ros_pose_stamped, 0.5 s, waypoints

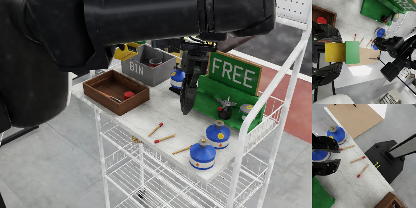R 350 -227 154, -26 -3 -97, 64 74 -20, 18. L 346 -4 273, -37 -63 -69, -86 -5 51, 52. Camera -295 -693 720, 61 55 -57, 67 -75 0
right_pose: {position: {x: 0.3497, y: -0.2271, z: 0.1538}, orientation: {x: -0.356, y: -0.925, z: 0.062, w: 0.115}}
right_gripper: {position: 0.0181}
left_pose: {position: {x: 0.3458, y: -0.0043, z: 0.2727}, orientation: {x: 0.724, y: -0.564, z: 0.054, w: 0.393}}
left_gripper: {position: 0.0521}

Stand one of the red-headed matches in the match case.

right_pose: {position: {x: 0.3321, y: -0.2700, z: 0.0908}, orientation: {x: -0.206, y: -0.975, z: 0.085, w: 0.017}}
right_gripper: {position: 0.0170}
left_pose: {position: {x: 0.3446, y: -0.0077, z: 0.2745}, orientation: {x: 0.718, y: -0.553, z: 0.065, w: 0.419}}
left_gripper: {position: 0.0114}
